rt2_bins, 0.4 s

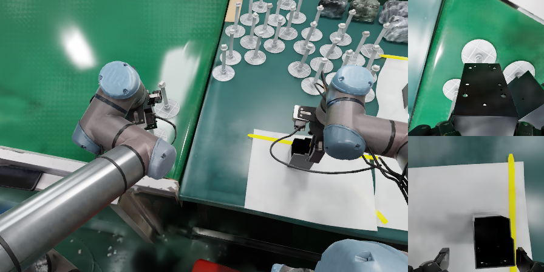R 438 -281 121, 4 0 -100, 97 -25 4, 87. L 547 238 198, 48 11 -87, -23 97 0, 63. Camera 9 8 880, 53 4 -85, 2 -100 -4

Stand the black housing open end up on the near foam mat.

0 111 135 134 171 115 121 1 129 127 147 128 128 128 187
